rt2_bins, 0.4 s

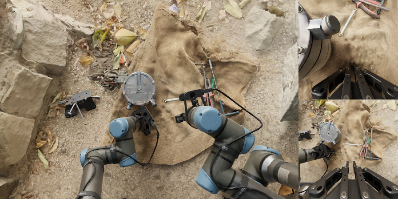R 381 -137 300, 14 0 -99, 0 -100 0, 17. L 403 28 22, 1 -41 -91, -94 -31 13, 9. Camera 352 33 1439, 11 -3 -99, -25 -97 0

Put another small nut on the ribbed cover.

0 128 128 128 128 128 128 206 129 135 151 129 125 130 254
